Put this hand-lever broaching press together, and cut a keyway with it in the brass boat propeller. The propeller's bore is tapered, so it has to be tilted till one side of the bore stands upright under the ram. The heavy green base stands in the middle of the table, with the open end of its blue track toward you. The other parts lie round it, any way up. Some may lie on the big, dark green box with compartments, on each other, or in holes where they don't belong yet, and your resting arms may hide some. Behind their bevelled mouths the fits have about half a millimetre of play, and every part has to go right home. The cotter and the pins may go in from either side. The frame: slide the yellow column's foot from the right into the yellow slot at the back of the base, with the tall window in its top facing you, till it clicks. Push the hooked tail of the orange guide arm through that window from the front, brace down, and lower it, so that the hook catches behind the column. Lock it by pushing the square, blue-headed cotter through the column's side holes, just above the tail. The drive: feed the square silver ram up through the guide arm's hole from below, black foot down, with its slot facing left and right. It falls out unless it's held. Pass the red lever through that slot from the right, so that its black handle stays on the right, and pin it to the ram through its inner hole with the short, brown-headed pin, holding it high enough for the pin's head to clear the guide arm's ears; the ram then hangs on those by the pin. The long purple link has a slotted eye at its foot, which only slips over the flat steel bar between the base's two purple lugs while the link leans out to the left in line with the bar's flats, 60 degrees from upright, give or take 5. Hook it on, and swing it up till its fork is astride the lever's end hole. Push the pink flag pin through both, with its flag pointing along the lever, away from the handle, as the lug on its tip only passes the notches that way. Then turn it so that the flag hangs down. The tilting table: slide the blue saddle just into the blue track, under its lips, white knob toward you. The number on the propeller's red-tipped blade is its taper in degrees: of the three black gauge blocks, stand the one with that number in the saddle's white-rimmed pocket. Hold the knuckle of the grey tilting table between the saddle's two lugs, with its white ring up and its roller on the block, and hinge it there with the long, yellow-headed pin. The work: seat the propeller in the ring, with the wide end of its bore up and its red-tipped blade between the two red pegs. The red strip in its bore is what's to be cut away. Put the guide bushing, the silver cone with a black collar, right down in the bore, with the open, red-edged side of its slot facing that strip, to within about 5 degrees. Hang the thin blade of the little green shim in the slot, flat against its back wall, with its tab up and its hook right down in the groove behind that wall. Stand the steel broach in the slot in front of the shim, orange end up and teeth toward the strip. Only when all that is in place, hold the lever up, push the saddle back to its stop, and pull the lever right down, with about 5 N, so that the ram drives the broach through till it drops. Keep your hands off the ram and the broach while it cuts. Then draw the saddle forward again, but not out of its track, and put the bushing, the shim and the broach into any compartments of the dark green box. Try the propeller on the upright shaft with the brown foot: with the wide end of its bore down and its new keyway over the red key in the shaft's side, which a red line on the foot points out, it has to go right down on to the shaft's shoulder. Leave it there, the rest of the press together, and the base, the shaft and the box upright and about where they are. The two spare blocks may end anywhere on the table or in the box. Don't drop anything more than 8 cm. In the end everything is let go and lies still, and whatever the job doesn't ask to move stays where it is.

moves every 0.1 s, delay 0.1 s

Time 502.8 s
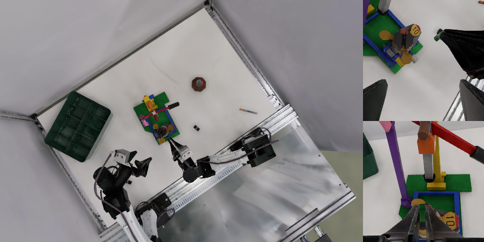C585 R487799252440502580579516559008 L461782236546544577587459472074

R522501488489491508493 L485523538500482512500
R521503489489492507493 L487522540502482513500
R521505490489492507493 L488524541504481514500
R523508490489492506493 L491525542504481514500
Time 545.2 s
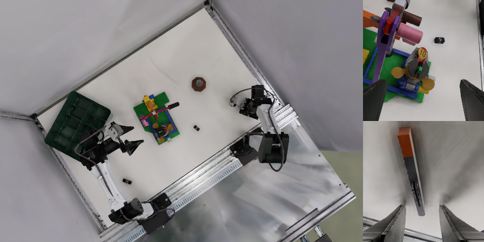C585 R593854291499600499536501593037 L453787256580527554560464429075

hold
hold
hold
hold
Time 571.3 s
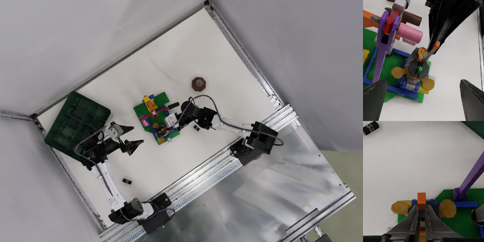C585 R475808263414526455454502589007 L453787256580527554560464429075

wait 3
R501502500
R501504500
R501507500
R500509501
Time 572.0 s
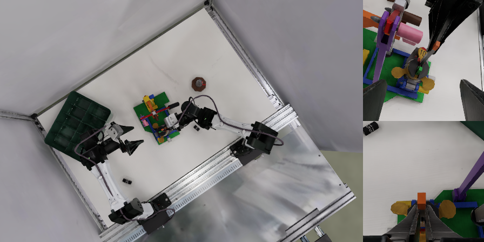C585 R475808263414526455454502589007 L453787256580527554560464429075

R499508501
R499510501
R499511500500500501494
R499509500
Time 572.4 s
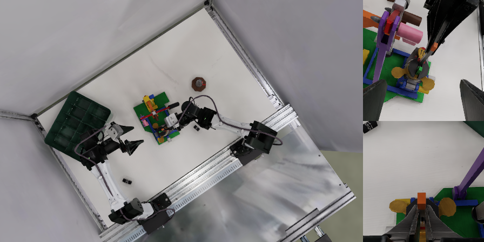C585 R475810263414526456454502589007 L453787256580527554560464429075

R499510500
R500511501
R500511501
R500511501
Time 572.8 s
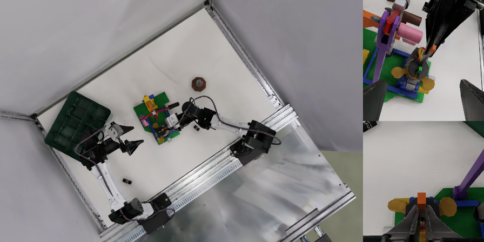C585 R475812263414525455454501589007 L453787256580527554560464429075

R499511501
R499511501
R500508501
R500505501
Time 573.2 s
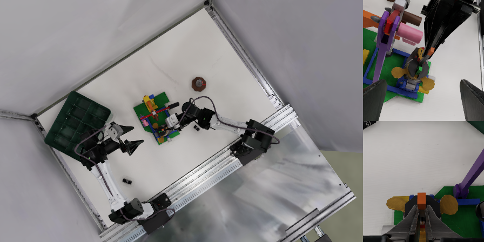C585 R475815263414525455454501589007 L453787256580527554560464429075

R500503501
R500503501
R500503501
R500503501
R500503500
R500502500
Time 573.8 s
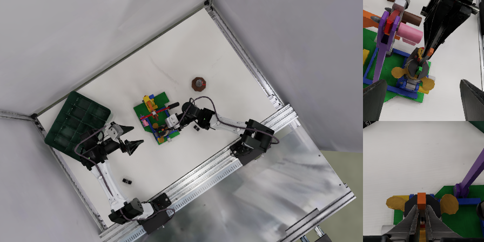C585 R475815263414525455454501589007 L453787256580527554560464429075

hold
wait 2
R500501501500501499530
R500501501499501499530
R500501501499501499527
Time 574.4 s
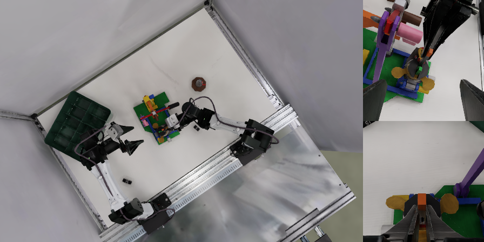C585 R475816263414525455454501589021 L453787256580527554560464429075

hold
hold
hold
hold
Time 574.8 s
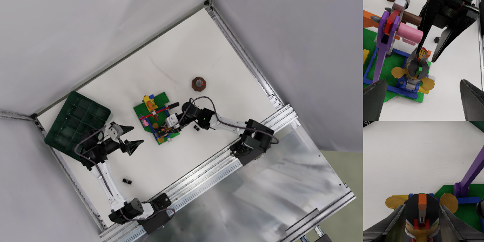C585 R475816264414525456455501589036 L453787256580527554560464429075

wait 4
R502499499
R503496498
R507493501
R512490503
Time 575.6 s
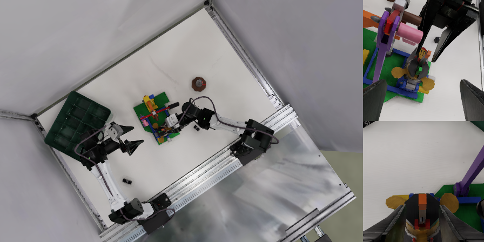C585 R475816263414525456455502589036 L453787256580527554560464429075

R517484505
R521477505
R524471504502497502500
R525469504502496502500
